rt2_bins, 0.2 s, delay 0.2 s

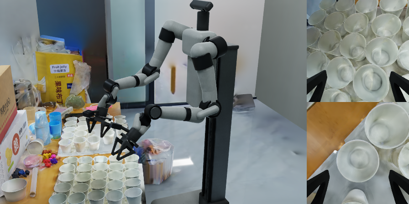R 590 -27 88, 36 23 -91, 54 -84 0, 84. L 565 293 123, 75 17 -64, 2 -97 -24, 87. Base. Camera 862 1556 832, -32 -88 -34, -94 34 0

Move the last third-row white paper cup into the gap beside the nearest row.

0 135 133 124 128 128 128 18 128 128 128 128 128 128 5 128 128 128
